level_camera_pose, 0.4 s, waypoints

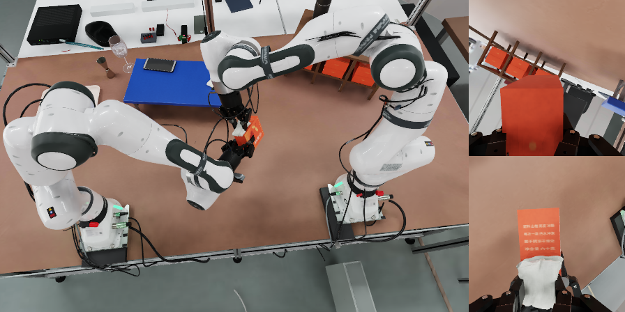R 4 872 542, 25 91 -32, 84 -37 -40, 37. L 31 935 529, 50 21 84, -82 43 38, 50. Camera 1136, -2 90 43, 100 2 0
R501718386525591468584463460037 L508734382550521584418543538050

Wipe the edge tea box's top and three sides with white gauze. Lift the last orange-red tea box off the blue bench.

R513724404528591468583461461000 L508733381551520584419543539011
